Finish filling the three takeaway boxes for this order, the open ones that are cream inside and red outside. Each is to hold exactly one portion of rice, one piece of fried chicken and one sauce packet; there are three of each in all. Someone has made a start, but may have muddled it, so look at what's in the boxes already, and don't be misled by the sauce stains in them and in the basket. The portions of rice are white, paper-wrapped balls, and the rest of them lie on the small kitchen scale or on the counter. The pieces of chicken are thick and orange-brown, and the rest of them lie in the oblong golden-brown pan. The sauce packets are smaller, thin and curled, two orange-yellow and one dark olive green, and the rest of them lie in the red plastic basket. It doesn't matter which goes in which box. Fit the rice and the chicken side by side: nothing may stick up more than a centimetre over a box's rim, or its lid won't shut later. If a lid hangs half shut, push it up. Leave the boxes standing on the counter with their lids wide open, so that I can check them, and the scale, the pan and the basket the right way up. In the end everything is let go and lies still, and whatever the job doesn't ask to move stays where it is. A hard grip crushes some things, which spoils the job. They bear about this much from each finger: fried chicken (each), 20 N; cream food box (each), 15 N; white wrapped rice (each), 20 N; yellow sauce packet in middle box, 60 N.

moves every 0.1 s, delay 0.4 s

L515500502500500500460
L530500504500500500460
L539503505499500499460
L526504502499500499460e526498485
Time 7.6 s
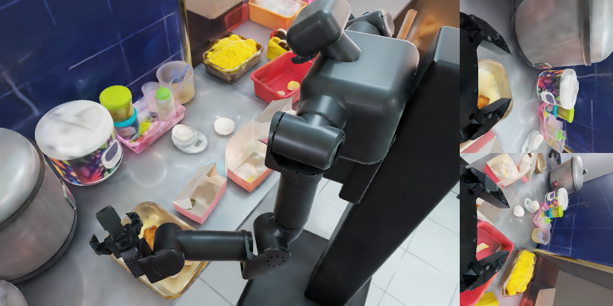C551 R561711545417556508508498600103e644694463 L412748377448556564576498564104e533707348

L525503503500500499460e527495480
L533503501498500499460
L540504504498500499460
L527504503499500499470e526493485
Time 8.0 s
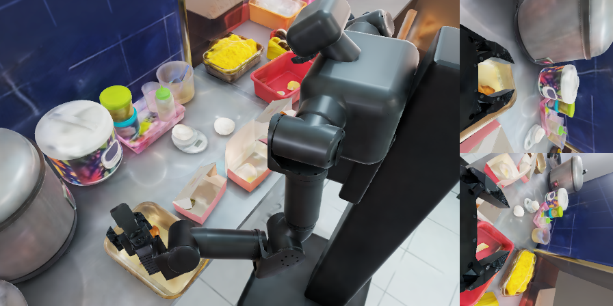C551 R561711545417556508508498600103e644694463 L423747380447556564576498565057e543708348

L526503502500500499484e525490480
L533502501
L540504504
L526503503e525488486
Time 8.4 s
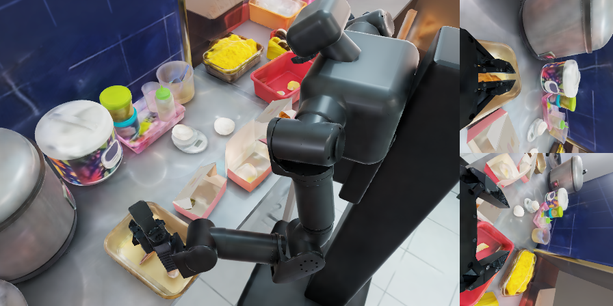C551 R561711545417556508508498600103e644694463 L434747381447556563575498566002e555706344

L526503503499499499500e524485480
L533502503
L541503505
L527503503e521483486
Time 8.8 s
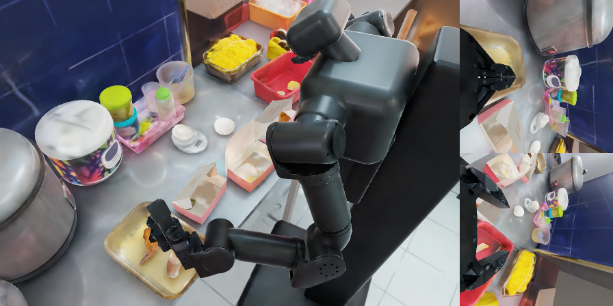C551 R561711545417556508508498600103e644694463 L446748382447556563575498566000e566702339

L526503502e520480481
L533502503
L540503505498500499500
L527503503e518478485
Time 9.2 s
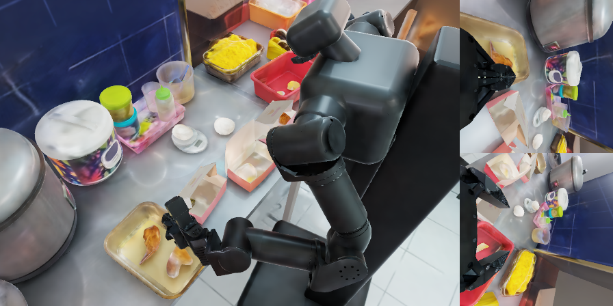C551 R561711545417556508508498600103e644694463 L457748384446557562575498566000e576696335

L526503506e513476480
L533504509
L540504512
L525503507e509479487
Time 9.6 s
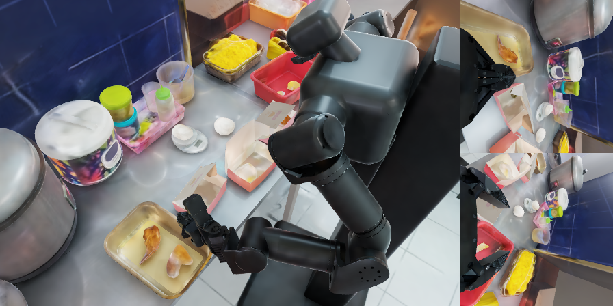C551 R561711545417556508508498600103e644694463 L468748385446558561574499567000e585688331

L519505514e500485483
L521507524498501499500
L523507529
L514503520e494494488
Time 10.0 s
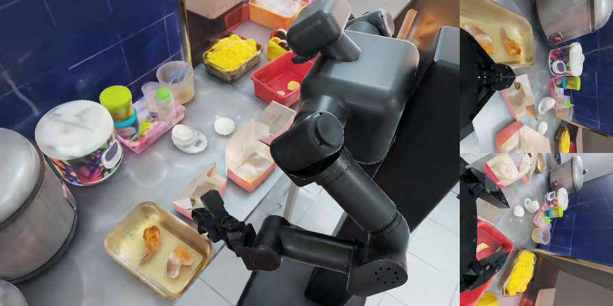C551 R561711545417556508508498600103e644694463 L479749388446558561574499567000e591681327

L510503517e488496483
L510504518
L510504518
L506502514e489501491
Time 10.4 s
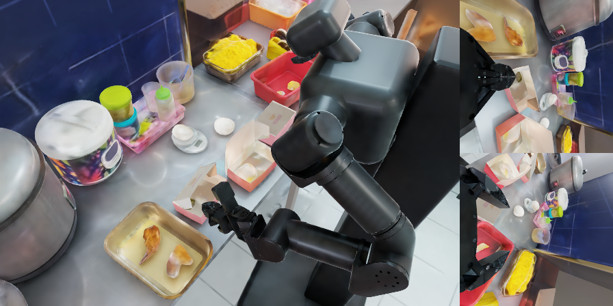C551 R561711545417556508508498600103e644694463 L486751397446560559573499568000e591678324

L504502511e487500488
L505503509
L504503507
L503503506
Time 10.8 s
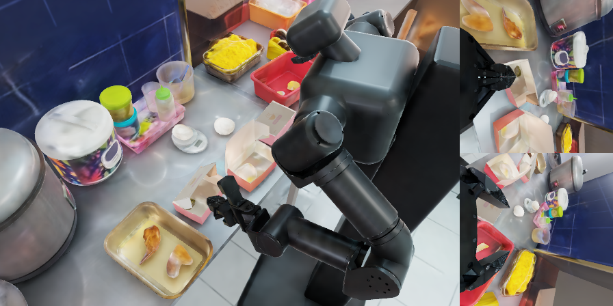C551 R561711545417556508508498600103e644694463 L489753403446559559574500568000e588678321

L503502507e491501494
L503502507e490501493
L503502505
L501501502
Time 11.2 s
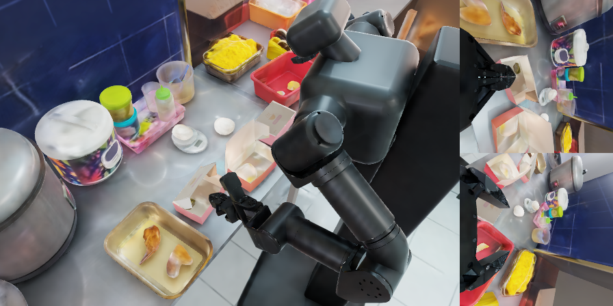C551 R561711545417556508508498600103e644694463 L490754406447560560575500567000e586678318

hold
hold
hold
L488499509
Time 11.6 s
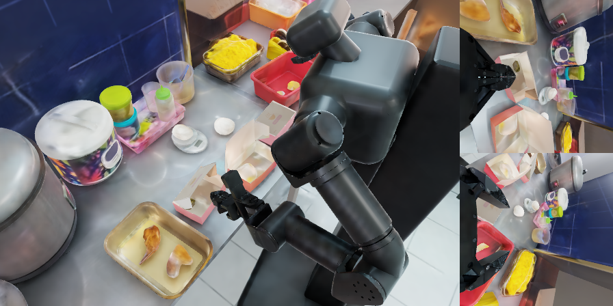C551 R561711545417556508508498600103e644694463 L491754408447560560575500567000e583679318

L477497517
L469490523
L469487523
L472483520
L475480517
L476480515
